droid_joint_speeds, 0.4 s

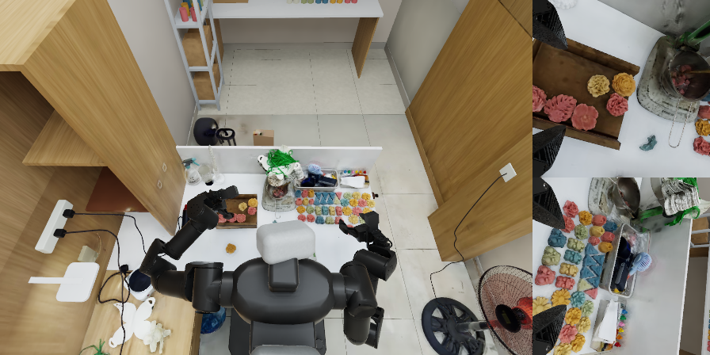R joints 18 -8 -27 -154 17 70 60, 381 -329 222, 79 24 -57, 30 -95 2, 92. L joints -21 53 -25 -126 -14 62 -69, 461 243 159, 32 -32 -89, -92 -33 -21, 92. Camera -144 30 1395, 53 3 -85, 2 -100 -2

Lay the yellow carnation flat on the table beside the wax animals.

[0.00, 0.00, 0.00, 0.00, 0.00, 0.00, 0.00, 0.00, -1.11, -0.39, -1.16, 0.99, -0.46, -0.99, -0.66, 0.13]
